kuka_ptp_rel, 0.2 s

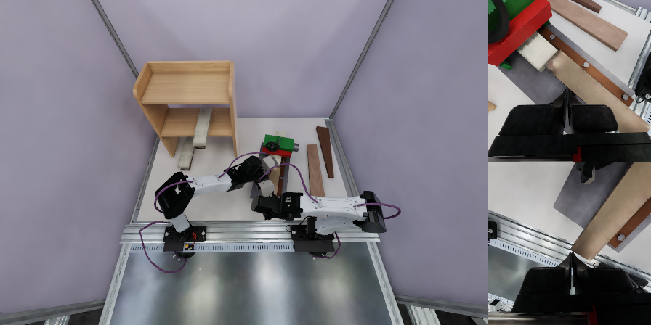R joints 81 68 51 -54 23 56, 77 -79 120, 45 24 -86, 36 -93 -7, 0. L joints -57 98 60 6 5 1, 250 -98 116, 39 -75 -53, -88 -48 2, 0. Camera -180 11 964, 52 1 -85, -1 -100 -1

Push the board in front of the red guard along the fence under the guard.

R: PTP_REL {A1 -2.32, A2 -0.03, A3 0.03, A4 0.87, A5 -0.84, A6 -3.13}
L: PTP_REL {A1 1.02, A2 1.40, A3 1.30, A4 0.29, A5 1.62, A6 0.12}
